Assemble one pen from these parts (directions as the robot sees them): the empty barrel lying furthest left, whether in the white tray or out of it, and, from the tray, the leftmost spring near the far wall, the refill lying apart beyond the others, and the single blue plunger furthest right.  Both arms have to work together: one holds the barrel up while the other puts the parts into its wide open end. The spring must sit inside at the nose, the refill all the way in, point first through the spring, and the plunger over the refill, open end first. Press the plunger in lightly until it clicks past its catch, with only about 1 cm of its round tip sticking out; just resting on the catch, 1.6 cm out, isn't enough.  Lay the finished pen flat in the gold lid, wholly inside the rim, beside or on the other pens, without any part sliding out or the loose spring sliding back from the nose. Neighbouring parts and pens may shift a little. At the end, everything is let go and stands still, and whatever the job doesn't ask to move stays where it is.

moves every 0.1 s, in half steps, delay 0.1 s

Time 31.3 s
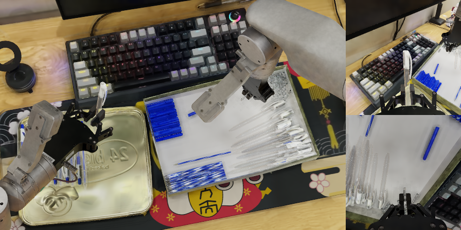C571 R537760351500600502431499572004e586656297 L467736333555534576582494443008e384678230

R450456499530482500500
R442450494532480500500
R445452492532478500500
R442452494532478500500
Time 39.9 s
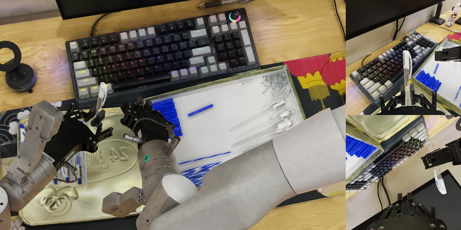C571 R489729333485562577414453522009e570658301 L467736333555534576582494443008e384678230

R529520492475524509500
R534530488473526508500
R534530488473526508500e516502498
R534530487473526508500e516496498
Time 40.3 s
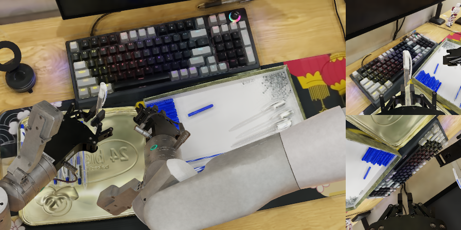C571 R495736330495577564423456547009e573661301 L467736333555534576582494443008e384678230

R533520496477526507500
R531524494475526509500
R534530488473526508500
R534530487471526508500e525506493
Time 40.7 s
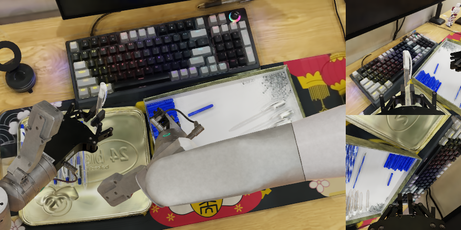C571 R501740328501586551434462565009e577662300 L467736333555534576582494443008e384678230

R534530487471526508500e525500493
R535522497477526507500
R533526494475526507500
R534530488473526508500
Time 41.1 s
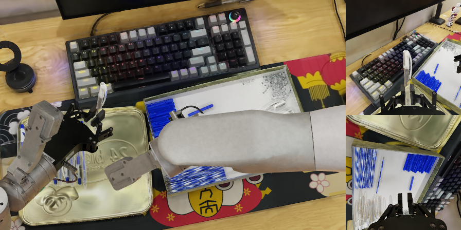C571 R509747325504596529452476584009e583665298 L467736333555534576582494443008e384678230

R534530487473528508500e530510490
R534532487471528508500e525504491
R535528497475524507500
R522516501487514504500
